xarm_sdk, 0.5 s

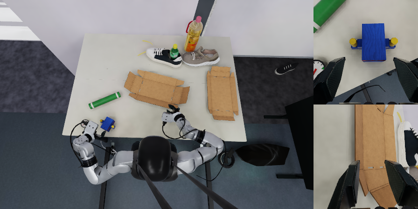R 310 -67 86, 70 47 -54, 67 -15 73, 35. L 160 330 88, 62 -23 -75, -40 -92 -5, 72. Camera 14 4 1000, 33 0 -95, 6 -100 2
right.set_servo_cartesian([310.0, -67.2, 85.6, 126.5, -24.5, 106.9])
right.set_gripper_position(366)
left.set_servo_cartesian([159.6, 330.2, 87.8, -176.0, -41.2, -26.0])
left.set_gripper_position(744)

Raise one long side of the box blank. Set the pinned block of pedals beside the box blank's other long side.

right.set_servo_cartesian([317.7, -66.8, 58.9, 125.2, -22.1, 106.4])
right.set_gripper_position(371)
left.set_servo_cartesian([152.2, 326.6, 90.7, -179.8, -44.8, -23.1])
left.set_gripper_position(752)
